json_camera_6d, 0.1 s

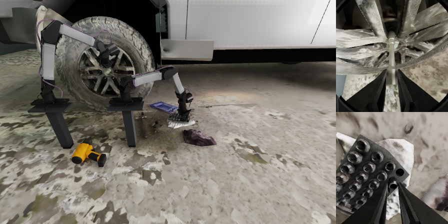R 145 57 1358, 18 82 54, 48 41 -78, 21. L -488 -363 1200, -35 11 93, 77 60 22, 22. Camera 789, 0 -86 -51
{"right": {"position": [0.145, 0.057, 1.358], "rotation": [0.859, -0.399, 0.322, 0.480, 0.407, -0.777], "gripper": 0.021}, "left": {"position": [-0.488, -0.363, 1.200], "rotation": [0.532, -0.795, 0.293, 0.770, 0.597, 0.223], "gripper": 0.022}}

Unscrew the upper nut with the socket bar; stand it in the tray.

{"right": {"position": [0.142, 0.061, 1.358], "rotation": [0.860, -0.391, 0.329, 0.482, 0.406, -0.776], "gripper": 0.000}, "left": {"position": [-0.479, -0.353, 1.208], "rotation": [0.509, -0.821, 0.261, 0.779, 0.567, 0.266], "gripper": 0.000}}
